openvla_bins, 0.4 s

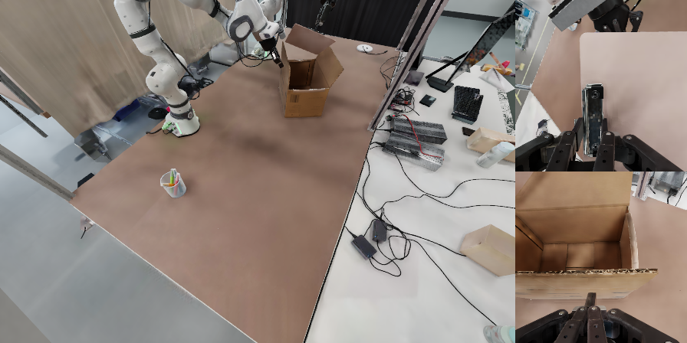R 128 -579 1113, 54 46 70, 5 82 -57, 0. L 292 -689 1000, -32 90 30, -3 -33 94, 26. Camera 854, -2 -59 -81

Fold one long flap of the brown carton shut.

128 128 128 128 128 128 0 128 138 124 125 127 128 0
